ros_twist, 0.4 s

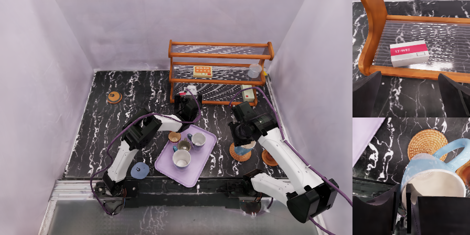R 166 -240 153, 34 5 -94, 18 -98 2, 6. L 465 -32 68, 97 4 -22, 3 -100 -4, 90. Camera -185 0 942, 52 3 -85, 0 -100 -3

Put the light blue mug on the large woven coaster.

right_twist: {linear: {x: 0.001, y: -0.013, z: -0.030}, angular: {x: 0.00, y: 0.01, z: -0.08}}
right_gripper: {position: 0.000}
left_twist: {linear: {x: 0.006, y: 0.002, z: -0.003}, angular: {x: 0.00, y: 0.00, z: 0.02}}
left_gripper: {position: 0.090}
